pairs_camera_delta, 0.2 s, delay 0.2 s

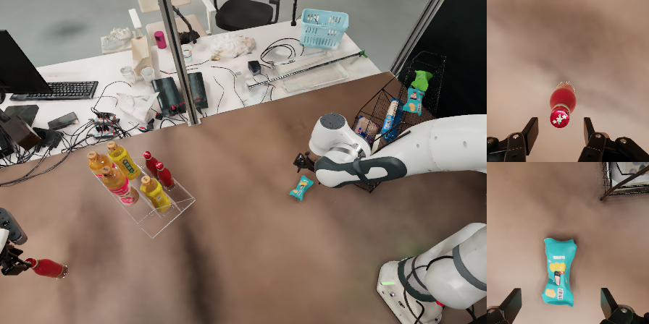R 266 60 1051, 2 51 86, 83 47 -30, 88. L -670 297 792, 0 53 85, 75 56 -35, 56. Camera 1047, 0 -53 -85

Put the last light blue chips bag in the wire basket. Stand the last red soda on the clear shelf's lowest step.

R: position x=-9 y=+4 z=+9 rotation rx=-1.1 ry=-0.3 rz=+2.0 | L: position x=-7 y=+2 z=+6 rotation rx=+0.0 ry=+0.6 rz=+1.8 grip=-1
